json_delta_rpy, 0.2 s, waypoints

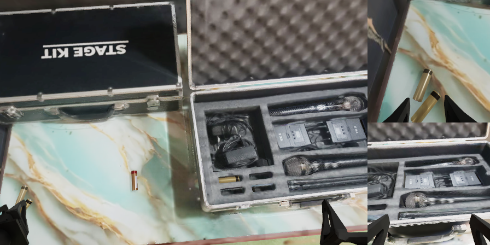R 407 -288 161, 93 0 -37, 0 -100 -1, 89. L 423 398 49, 72 14 -68, 19 -98 0, 38. Camera 356 30 685, 39 -2 -92, -1 -100 1

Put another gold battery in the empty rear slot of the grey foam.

{"right": {"position": {"x": 0.0, "y": 0.1, "z": -0.1}, "rotation": {"roll": -0.1, "pitch": -0.1, "yaw": 0.0}}, "left": {"position": {"x": 7.8, "y": 2.9, "z": -2.2}, "rotation": {"roll": -0.2, "pitch": -0.1, "yaw": 0.3}, "grip": 0.43}}
